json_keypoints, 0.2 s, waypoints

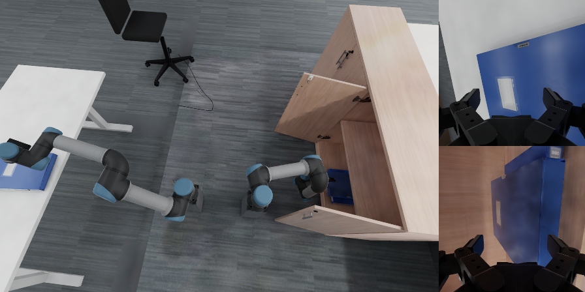R 279 -921 122, 0 -92 -40, 0 40 -92, 85. L 8 1180 790, 6 64 -77, -10 -76 -64, 85. Camera -269 -6 1855, 41 4 -91, 11 -99 0
{"right": {"points": [278.5, -810.9, 169.2, 278.6, -941.8, 169.5, 278.5, -900.3, 73.6]}, "left": {"points": [1.0, 1103.5, 882.2, 2.9, 1140.6, 756.7, 13.1, 1220.0, 823.9]}}

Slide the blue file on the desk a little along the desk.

{"right": {"points": [278.3, -810.7, 169.1, 278.5, -941.7, 169.6, 278.3, -900.0, 73.2]}, "left": {"points": [-29.1, 1122.2, 863.1, -25.7, 1156.7, 736.8, -15.7, 1237.7, 802.8]}}
